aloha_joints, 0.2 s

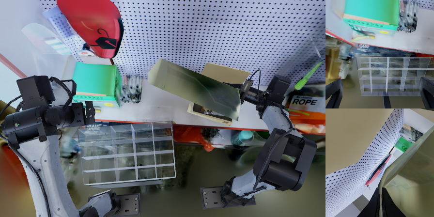R joints -27 99 58 3 -78 107, 404 -254 611, 60 79 -13, -70 43 -57, 4. L joints 13 78 99 -83 6 10, 282 280 718, 47 1 -88, 3 -100 1, 98. Camera 12 15 1300, 41 -1 -91, -8 -100 -2
[0.232, 1.362, 1.723, -1.447, 0.100, 0.179, 1.00, -0.479, 1.719, 1.009, 0.044, -1.353, 1.875, 0.04]

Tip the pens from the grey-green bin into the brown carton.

[0.232, 1.362, 1.723, -1.447, 0.100, 0.179, 1.00, -0.488, 1.769, 0.988, 0.060, -1.404, 1.915, 0.00]
